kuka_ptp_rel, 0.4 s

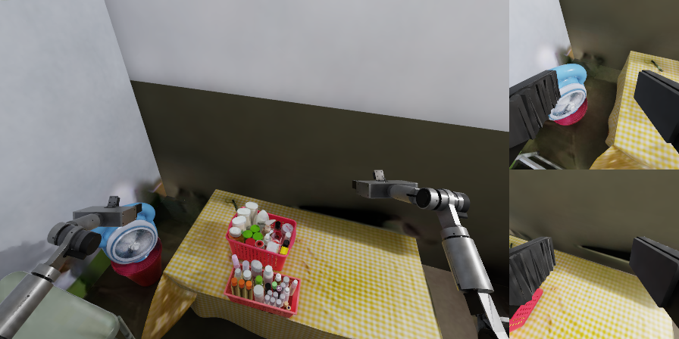R joints 117 -89 -60 -79 12 52 -9, 714 -405 389, 81 1 -59, 1 -100 0, 72. L joints 70 101 -101 -80 11 42 -18, 665 442 326, 80 -1 -60, -1 -100 0, 72. Base. Camera 82 -1 972, 78 -1 -63, -1 -100 0

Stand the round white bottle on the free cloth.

L: GRIP(71.4)
SET_base({forward 20.1, left -0.5, turn_left 0.57})
